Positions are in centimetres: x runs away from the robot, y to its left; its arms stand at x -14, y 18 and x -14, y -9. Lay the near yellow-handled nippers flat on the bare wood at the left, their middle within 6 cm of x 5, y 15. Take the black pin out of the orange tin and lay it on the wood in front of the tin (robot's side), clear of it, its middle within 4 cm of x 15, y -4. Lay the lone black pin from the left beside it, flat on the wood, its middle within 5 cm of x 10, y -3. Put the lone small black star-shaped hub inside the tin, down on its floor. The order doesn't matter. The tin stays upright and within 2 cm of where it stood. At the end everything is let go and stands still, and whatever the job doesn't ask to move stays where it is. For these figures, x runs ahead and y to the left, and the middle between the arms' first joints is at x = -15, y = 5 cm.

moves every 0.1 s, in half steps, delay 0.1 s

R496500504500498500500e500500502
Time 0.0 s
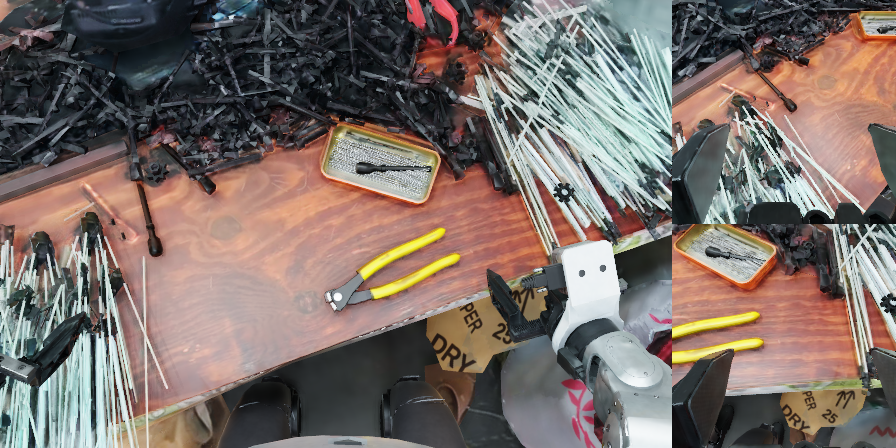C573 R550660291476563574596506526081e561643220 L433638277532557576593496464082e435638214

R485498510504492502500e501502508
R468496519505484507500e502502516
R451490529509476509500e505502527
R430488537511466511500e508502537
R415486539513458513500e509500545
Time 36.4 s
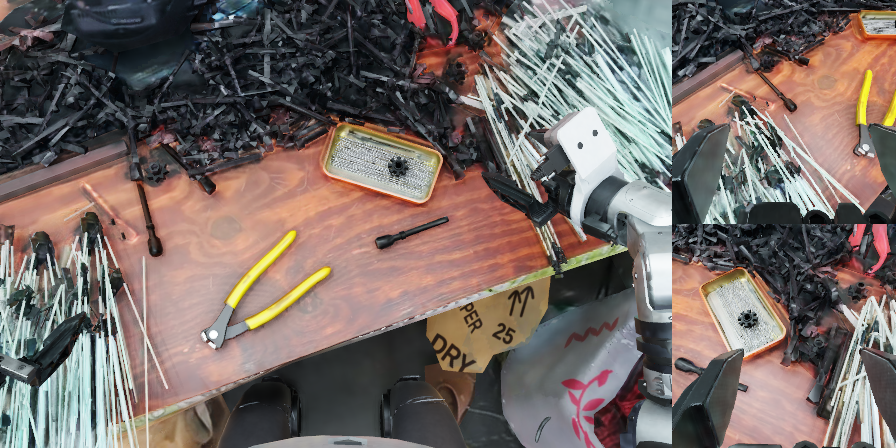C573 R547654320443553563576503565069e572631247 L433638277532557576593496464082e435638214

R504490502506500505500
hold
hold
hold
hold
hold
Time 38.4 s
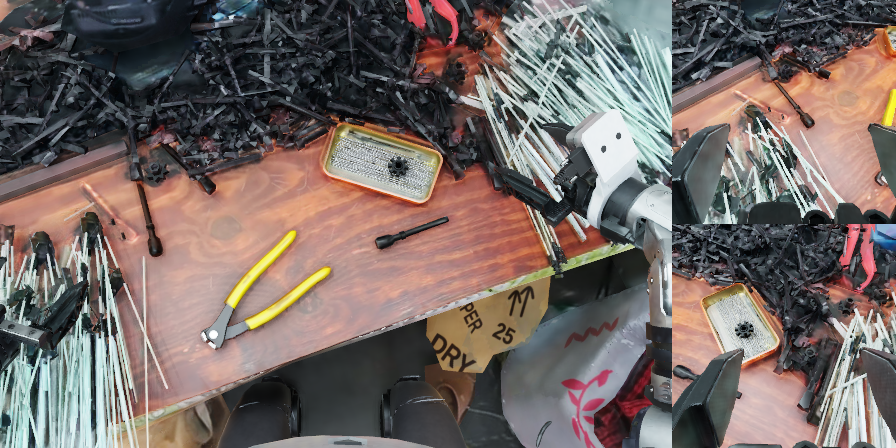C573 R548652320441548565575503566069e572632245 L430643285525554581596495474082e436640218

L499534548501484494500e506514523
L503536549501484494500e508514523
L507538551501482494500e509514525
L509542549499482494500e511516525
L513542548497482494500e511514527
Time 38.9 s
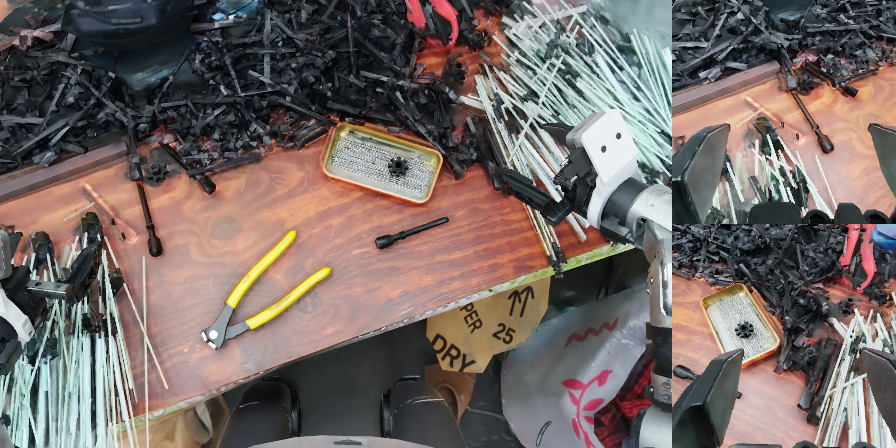C573 R548652320441548565575503566069e572632245 L429651296515553584599491488082e437644223

L515542546496482496500e511514527
L520542542494484497500e511512525
L524542539494484497500e511512527
L527540535492484499500e511510527
L529540531492486499500e513510528
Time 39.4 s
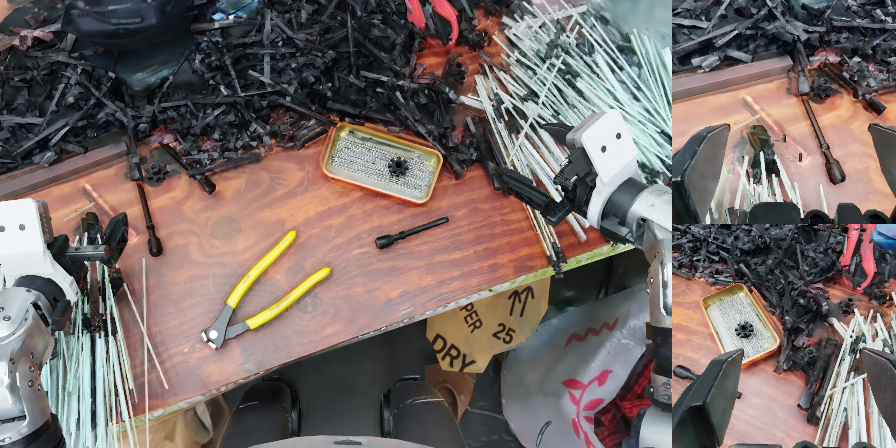C573 R548652320441548565575503566069e572632245 L431661304503557582599489503082e440646228

L529536529490486501500e511510527
L530534525490488501500e511508527
L530530521490490503500e511506525
L529528515490490503500e512506521
L529522513492492503500e512506521
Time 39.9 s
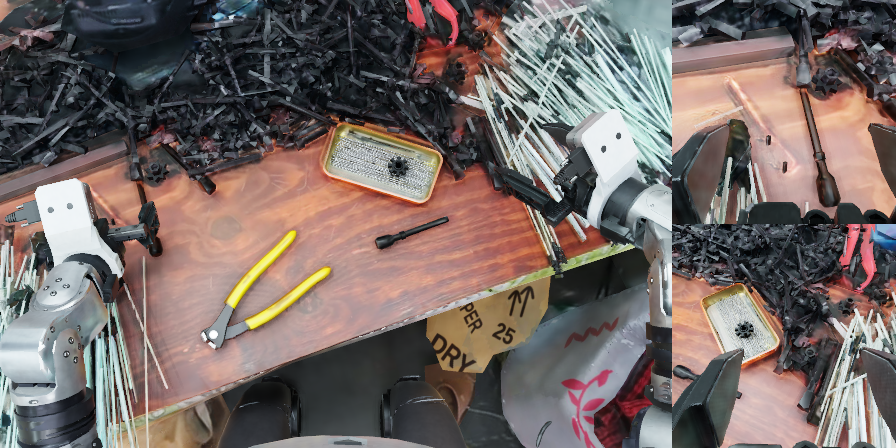C573 R548652320441548565575503566069e572632245 L435670309493564577599493515082e442648233

L527518511494494503500e510504519
L525512511496494504500e508504517
L521508510496496504500e507502515
L519504510e507502515
L515500508500500500500e505502511
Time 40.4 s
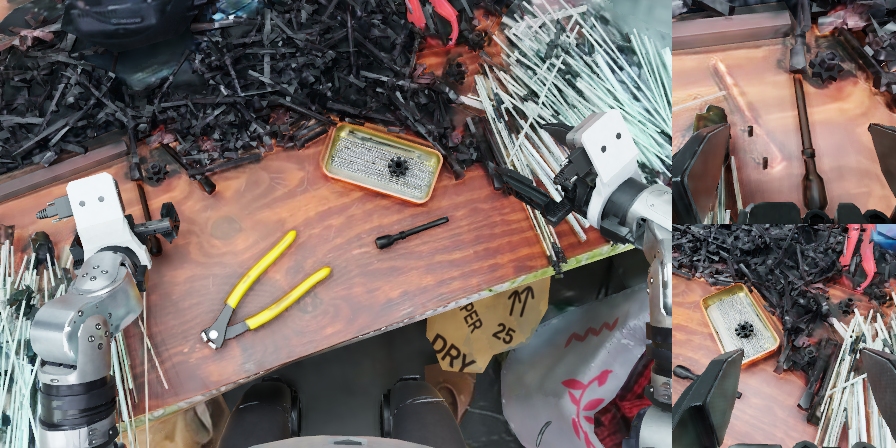C573 R548652320441548565575503566069e572632245 L439674309486569571598498522082e444649236

L511496507e503500506
L509492509
L511490509
L509490509
L509490509
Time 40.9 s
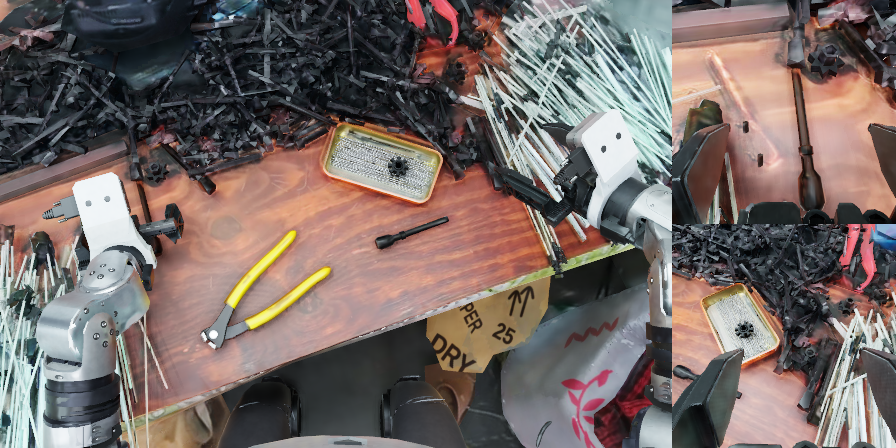C573 R548652320441548565575503566069e572632245 L439675309485570570597498523082e444649237

L509490509
L509490509
L509490509
L507490509
L506494505
L504496502
hold
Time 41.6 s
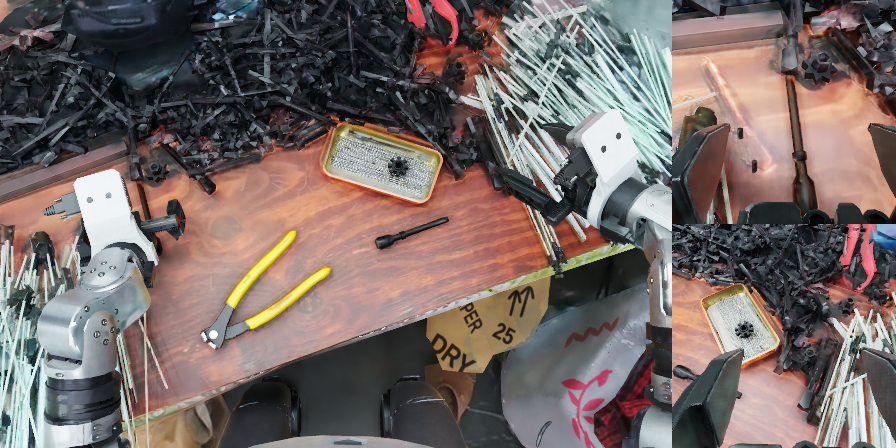C573 R548652320441548565575503566069e572632245 L440674310486569571598498522082e444649237

hold
hold
L502510502500500500460
L500522502500498500460
L498532504500498502465
L496536500498498502485
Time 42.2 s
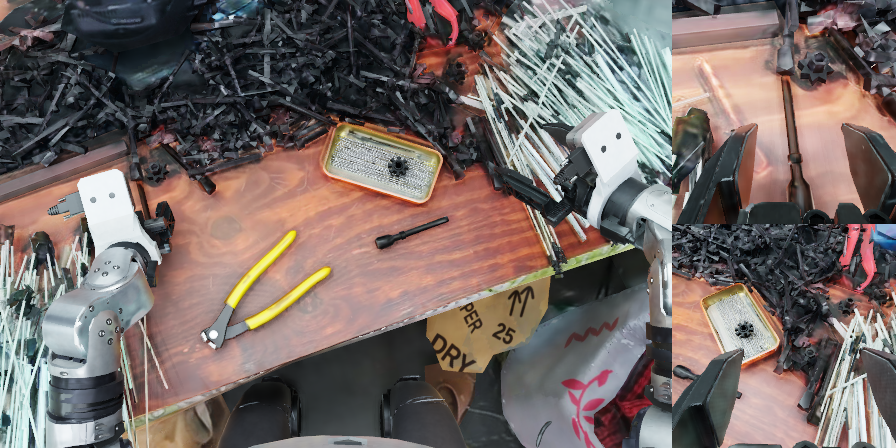C573 R548652320441548565575503566069e572632245 L441676311486568572598497522044e445649237

L496526500498498502495
L496524498
L496524498
L496524498
L496520498
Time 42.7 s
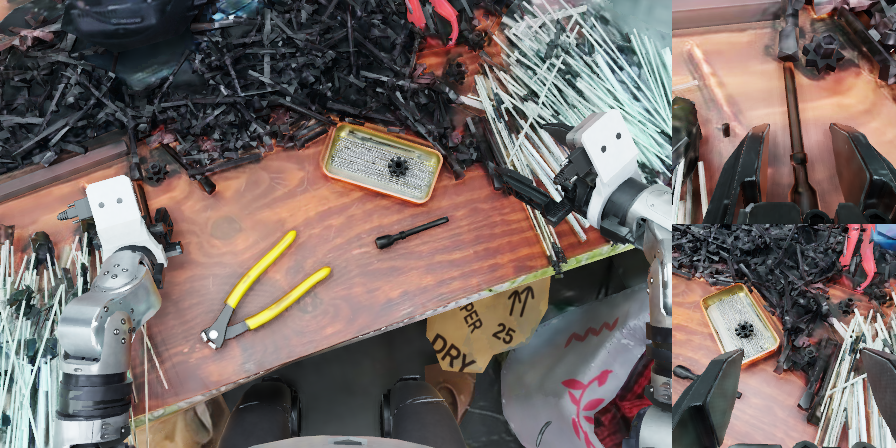C573 R548652320441548565575503566069e572632245 L441681311485569571597497523034e445650236

L496516498
L498512496500500502466
L499512494498500502466
L501512492496502500479
L501512492496502500492
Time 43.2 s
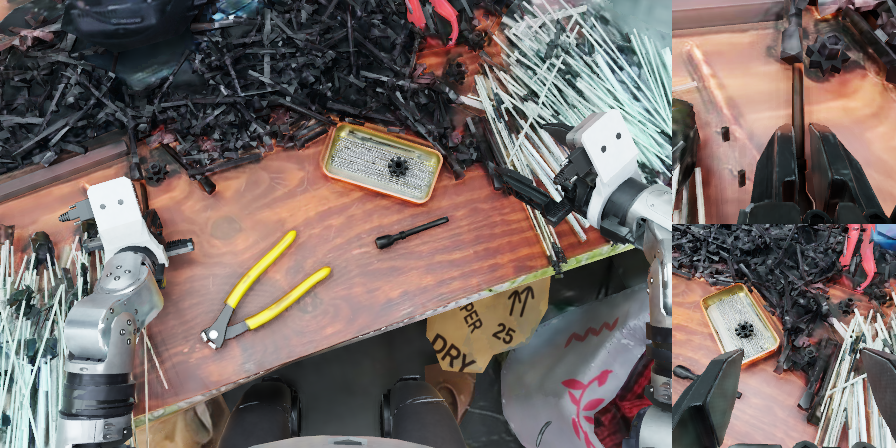C573 R548652320441548565575503566069e572632245 L440682312484567573597498523009e446650236

L501512490494502499492
L501512490494500499492
L499502490
L499494490
L501470492
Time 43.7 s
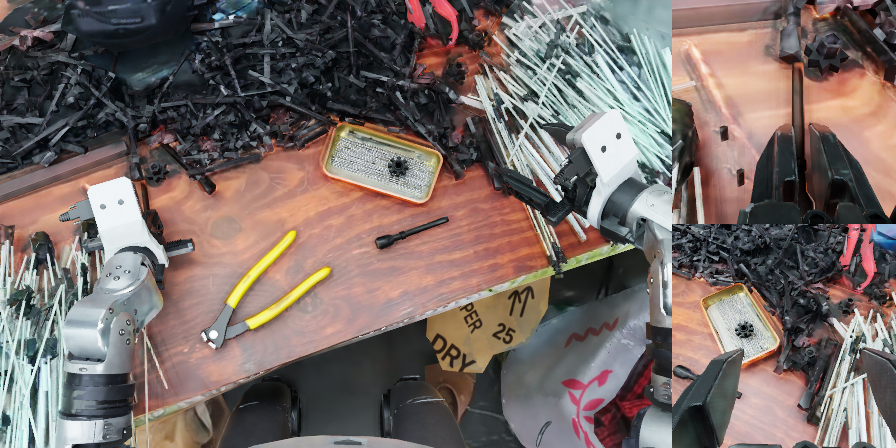C573 R548652320441548565575503566069e572632245 L441682312485568572597497523009e446650236

L498444498
L498452500
L496476498
L494496497
L494500499
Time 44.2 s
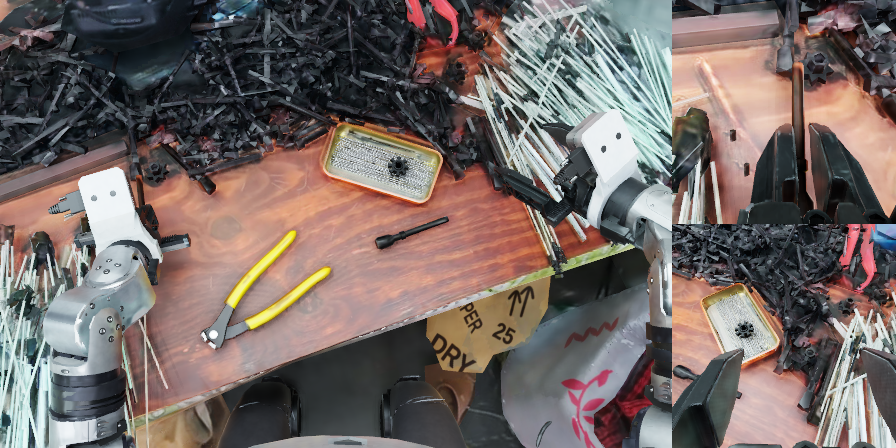C573 R548652320441548565575503566069e572632245 L441675311486569571597497523009e445649238

L494500499
L496498500
L496500500
L496500500
L496500500
L496500500
L496500500
L496500500
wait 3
L508500503500504500492e500500500
L537502512502516498492e503500506
L578502522502532496492e508502515
L622502529505550494492e516504524
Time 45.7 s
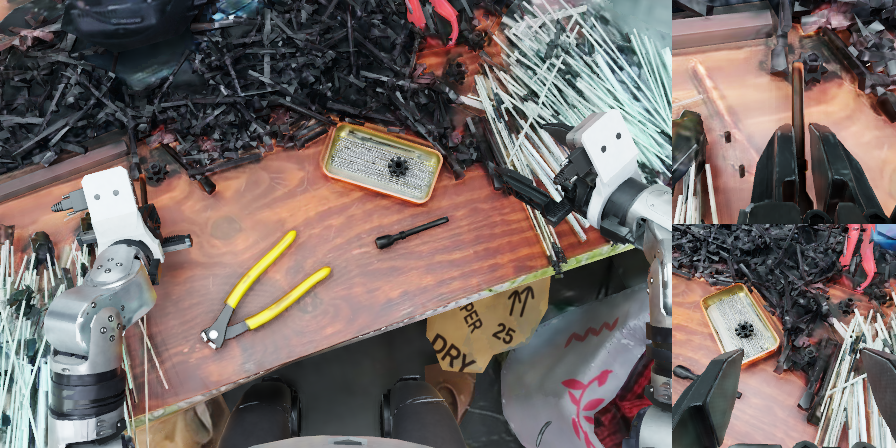C573 R548652320441548565575503566069e572632245 L444675312489569572598497518009e445649239

L658502525505566492492e521504530
L684502511505578494492e525502535
L700498493504588496492e526500539
L706498469504594498492e528500541
L699500446502596500492e530498539
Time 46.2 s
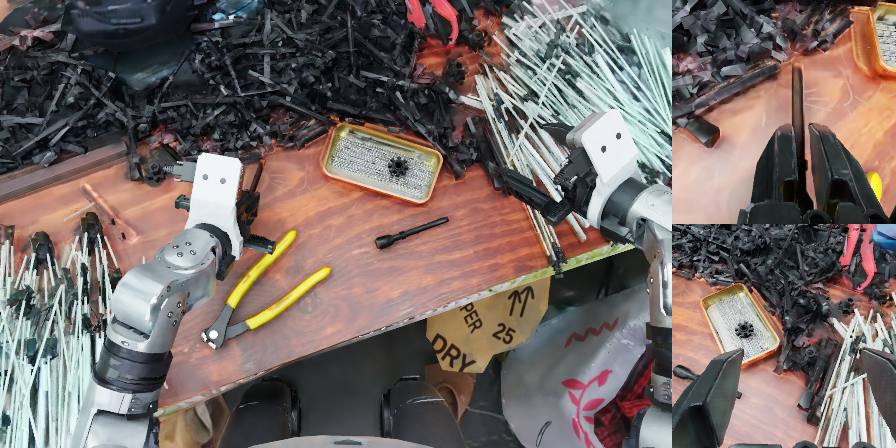C573 R548652320441548565575503566069e572632245 L479674316531565570594492466009e449650246

L683502427502594504492e530496539
L658504416501590508492e528494537
L630508411501580510492e527494531
L599510416501568510492e523494527
L572508429499554508492e518496518
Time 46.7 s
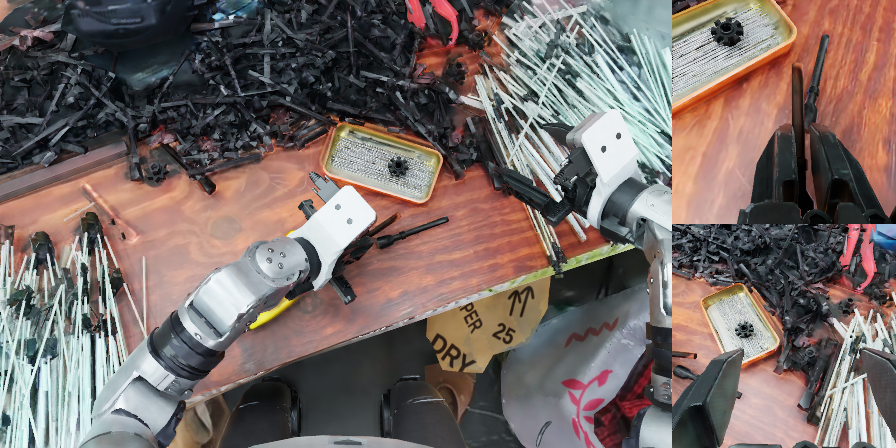C573 R548652320441548565575503566069e572632245 L513674301564566539554496416009e454649253

L543504452499536506492e513496513
L525500476502518502492e509498507
L513498489502508500492
L508496497
L508494499
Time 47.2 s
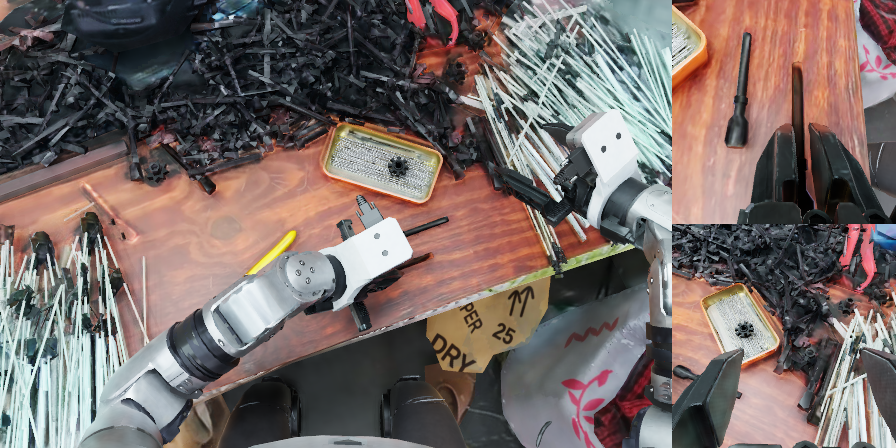C573 R548652320441548565575503566069e572632245 L520676294568569525537497407009e456648255

L508494501
L508494501
L508494501
L508494499
L508494501
L506494501
L504496500
